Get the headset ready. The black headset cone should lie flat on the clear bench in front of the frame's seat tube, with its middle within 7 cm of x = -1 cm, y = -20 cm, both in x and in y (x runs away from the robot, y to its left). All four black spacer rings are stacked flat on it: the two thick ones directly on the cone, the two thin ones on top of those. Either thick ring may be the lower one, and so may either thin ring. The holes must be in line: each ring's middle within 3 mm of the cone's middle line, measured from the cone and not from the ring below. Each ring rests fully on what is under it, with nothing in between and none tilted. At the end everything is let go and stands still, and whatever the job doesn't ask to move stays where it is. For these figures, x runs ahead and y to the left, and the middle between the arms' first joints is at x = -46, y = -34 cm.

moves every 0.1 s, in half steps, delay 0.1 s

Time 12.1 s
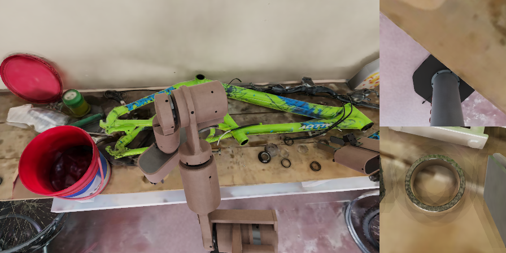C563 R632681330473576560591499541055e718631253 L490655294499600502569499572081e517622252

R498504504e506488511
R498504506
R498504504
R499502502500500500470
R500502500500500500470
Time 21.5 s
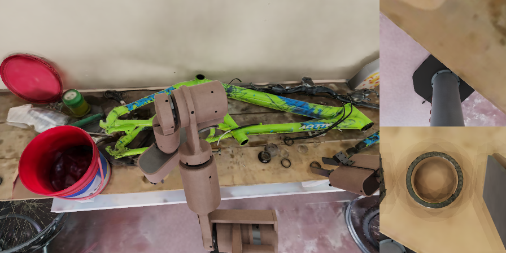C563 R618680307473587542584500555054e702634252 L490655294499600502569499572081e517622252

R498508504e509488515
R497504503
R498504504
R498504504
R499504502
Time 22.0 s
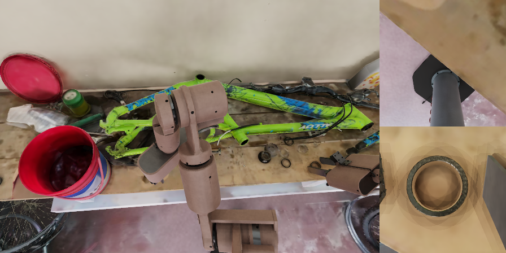C563 R617681307473587541584500555054e702633253 L490655294499600502569499572081e517622252

R497504501e505490513
R497502501500500500471e505490513
R501500503501500498471
R501500503501500498488
R500500500500500500492
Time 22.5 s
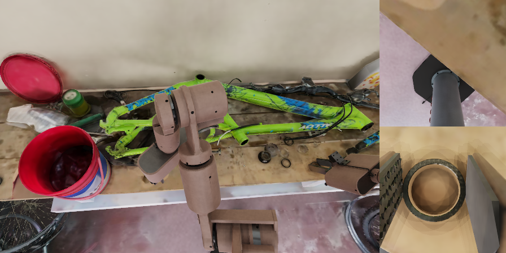C563 R617682308473587542584500555034e703632255 L490655294499600502569499572081e517622252

R500500500500500500492
R500500500500500500492
R500488500
R500476500
R499484502
R499494502
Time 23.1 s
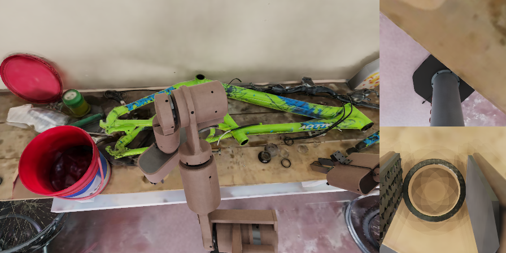C563 R617680308474587542584499555034e703631256 L490655294499600502569499572081e517622252

hold
hold
R488500502e492498503
R457498508499500502490e470488515
R420492514497500503490e441472531
R392486515496498505490e416456540
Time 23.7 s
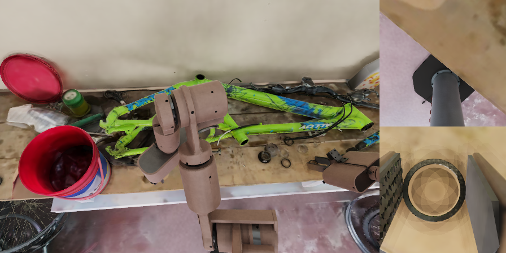C563 R614680309474587541584500554034e700630257 L490655294499600502569499572081e517622252

R374480516e402444541
R375476514e393434537
R384470512503498499490e396428530
R406472512504498495490e409432520
R430476512506500496490e428444511
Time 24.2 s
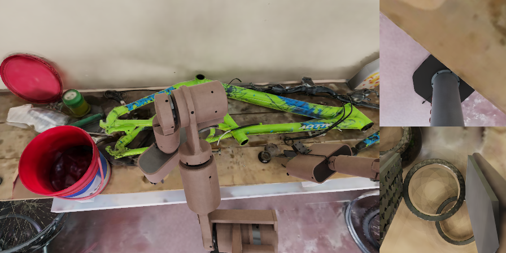C563 R583676313473587540584501554033e675615267 L490655294499600502569499572081e517622252

R456482507e456464505
R480490500e484486502
R494496499
hold
hold
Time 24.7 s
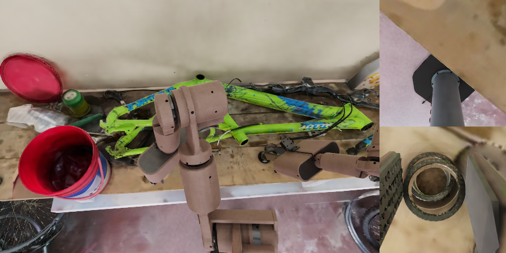C563 R575672315473587542584499554033e666608268 L490655294499600502569499572081e517622252

hold
R500502500
R497506501
R497506501
R497506501
R497506501
R497504501
R499502502
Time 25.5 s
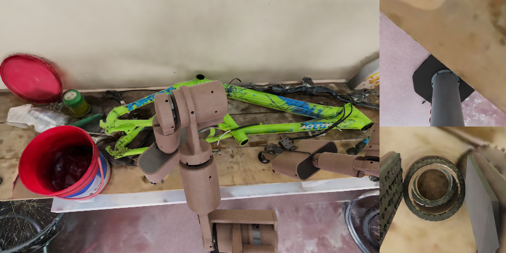C563 R574673315473587542584500554033e665608268 L490655294499600502569499572081e517622252

R499504502
R497504501
R497504501
R497504501
R497506501
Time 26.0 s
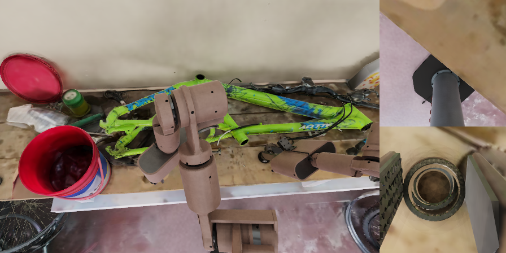C563 R573674315473587542584500554033e664608267 L490655294499600502569499572081e517622252

R497506501
R499504502
R499504502
hold
hold
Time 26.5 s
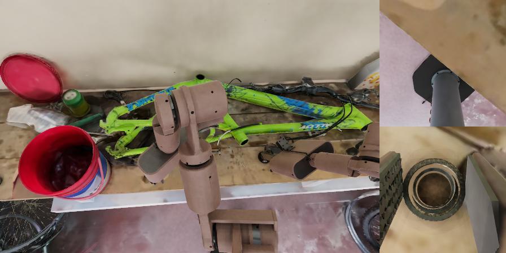C563 R573675316473587542584499554033e664608267 L490655294499600502569499572081e517622252

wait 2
R497502501
R497506503
R497506501
R497506501
R497504501500500500514
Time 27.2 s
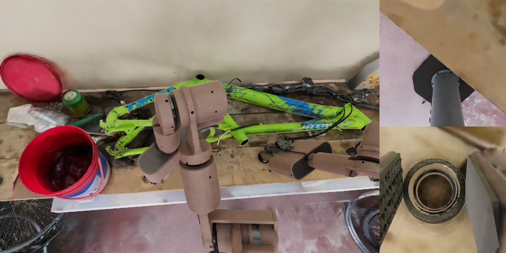C563 R573676316473587542584499554033e663608267 L490655294499600502569499572081e517622252

R498502499500500500512
hold
hold
hold
hold
R505492493500500500509
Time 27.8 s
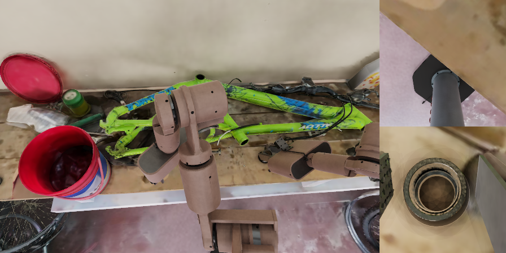C563 R572677316473587542584500554045e663608267 L490655294499600502569499572081e517622252

R510488487500500500509
R511486485504502502500
R510484487509504504500
R512486488517506507500
R513488486522510509500
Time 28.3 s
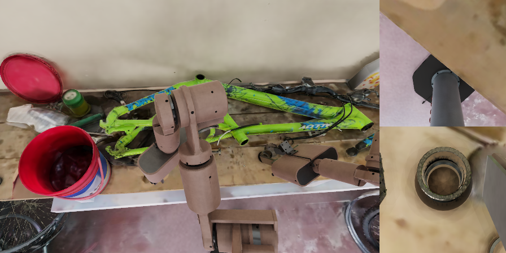C563 R573672313471583547585500553054e666610266 L490655294499600502569499572081e517622252

R513488486526512511500
R510488487528512510500
R510488487528512510500
R507488483528512512500
R508488482524510510500
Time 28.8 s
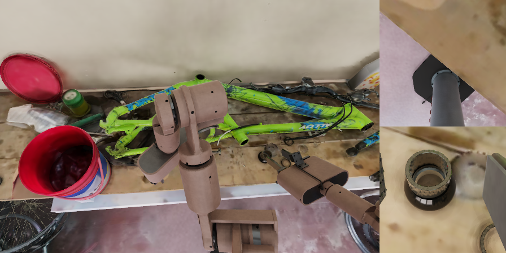C563 R577669310471566570591497541054e670618262 L490655294499600502569499572081e517622252

R510488481520508509500
R505492487511504505500
R501500494
hold
hold
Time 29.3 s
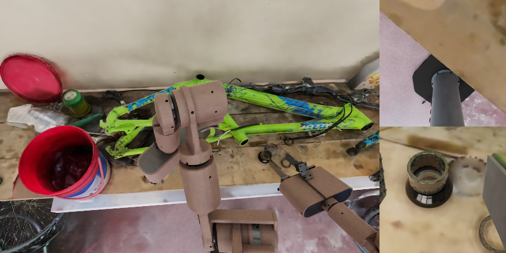C563 R578667307471556578593497536054e670623257 L490655294499600502569499572081e517622252

hold
R506502511501502503500e508508497
R526514537505506509500e531528483
R551528563512510512500e558552466
R580542573518512510500e575564451
R596548567519510506500e581562443
R592544550517506501500e573550446
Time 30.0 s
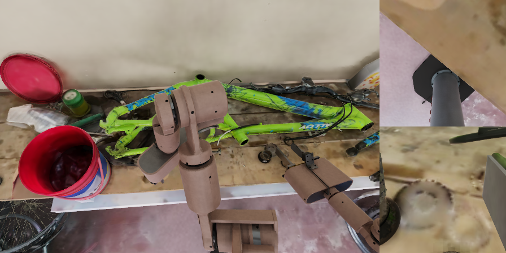C563 R586670318472546584595501531054e680632251 L490655294499600502569499572081e517622252

R565534526510504498500e548530464
R527518507e518512484
R508506501
hold
hold
